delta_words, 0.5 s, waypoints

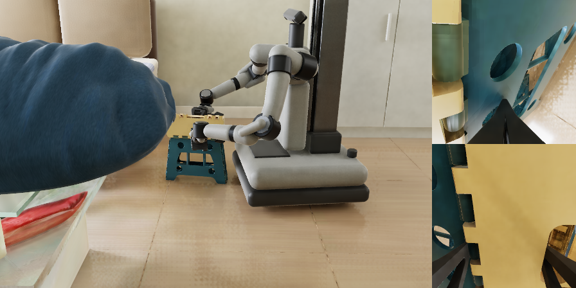R -86 634 1951, -17 33 -93, -5 -95 -32, 67. L -77 704 1887, -7 71 70, 7 70 -71, 0. Camera 878, 0 34 94, 100 0 0

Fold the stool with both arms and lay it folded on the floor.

R right 2 up 1 near 2 tipnear 4 tipleft 1 close 41 L right 5 up 3 away 15 tipaway 1 cw 1
